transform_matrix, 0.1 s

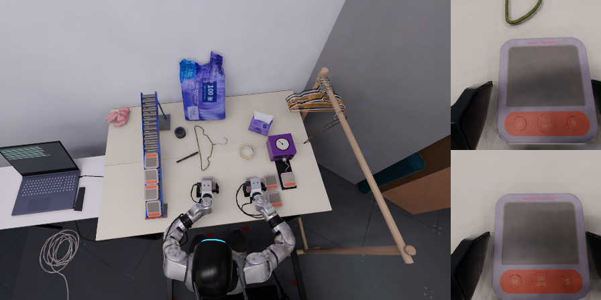R 384 -160 19, 75 12 -65, 17 -99 0, 82. L 374 78 19, 80 7 -59, 7 -100 -2, 82. Camera 57 -45 1145, 42 3 -91, 4 -100 -2
right matrix: 0.645 0.166 0.746 0.384 0.109 -0.986 0.125 -0.160 0.756 0.001 -0.654 0.019; gripper: 0.082
left matrix: 0.594 0.073 0.801 0.374 0.027 -0.997 0.070 0.078 0.804 -0.020 -0.595 0.019; gripper: 0.082

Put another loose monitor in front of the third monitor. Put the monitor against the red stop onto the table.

right matrix: 0.641 0.154 0.752 0.387 0.100 -0.988 0.117 -0.163 0.761 0.000 -0.649 0.023; gripper: 0.083
left matrix: 0.583 0.071 0.809 0.377 0.026 -0.997 0.068 0.077 0.812 -0.019 -0.583 0.024; gripper: 0.083
